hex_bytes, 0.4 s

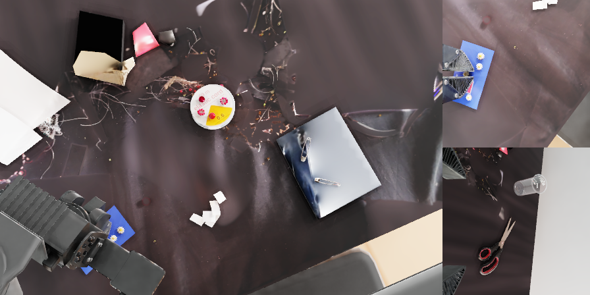R 290 635 309, -47 59 65, 82 2 58, 108. L -173 835 56, 0 100 1, -54 1 -84, 9. Camera 850, 0 98 21, 100 0 0

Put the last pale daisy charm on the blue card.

800800800800800800000800800800800800800C72
